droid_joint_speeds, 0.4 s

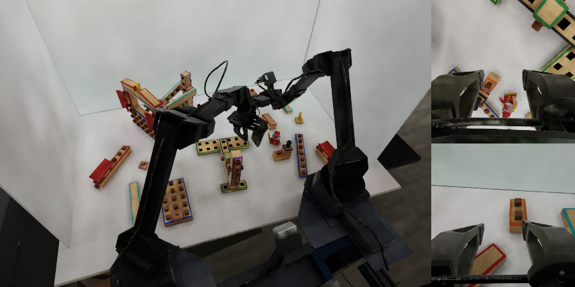R joints -10 42 18 159 32 -165, 579 -339 68, 87 6 -49, 4 -100 -6, 50. L joints -51 37 -16 -19 67 22, 282 -152 139, -20 -21 -96, 89 37 -26, 50. Camera -220 190 828, 60 -24 -76, -38 -92 -1

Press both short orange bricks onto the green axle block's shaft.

[0.02, 0.25, -0.41, 0.14, -0.15, -0.13, 0.26, -0.17, 0.14, 0.19, -0.47, -0.93, 1.44, 0.25]
